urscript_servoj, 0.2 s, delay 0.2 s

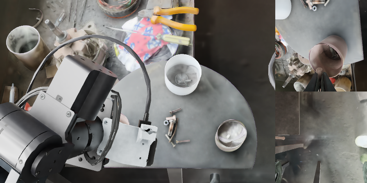R joints -13 77 97 -83 -6 -10, 277 -276 306, 47 0 -89, -2 -100 -1, 98. L joints -33 73 101 -93 -5 71, 203 117 322, 40 -15 -91, -89 20 -42, 6. Camera 3 -8 905, 41 12 -91, 3 -99 -11
servoj([-0.2242, 1.3505, 1.7003, -1.4507, -0.1085, -0.1801]) # right
rq_move(0) # right
servoj([-0.5795, 1.2736, 1.7590, -1.6283, -0.0953, 1.2381]) # left
rq_move(240) # left

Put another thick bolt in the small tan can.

servoj([-0.5369, 1.3600, 1.6945, -1.6241, -0.0822, 1.2994]) # left
rq_move(252) # left
